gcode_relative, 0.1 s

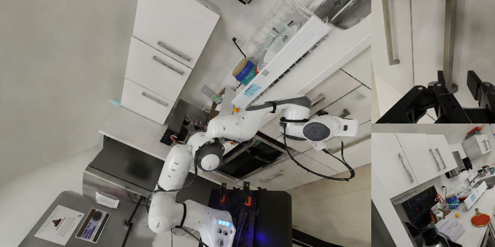R 583 -402 -236, 64 20 -74, 71 21 67, 36. Camera -12 -769 512, 50 85 -16, 31 -34 -89

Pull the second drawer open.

G91 G1 X6.5 Y4.3 Z-8.3 A0.0 B0.2 C0.0 S35.7
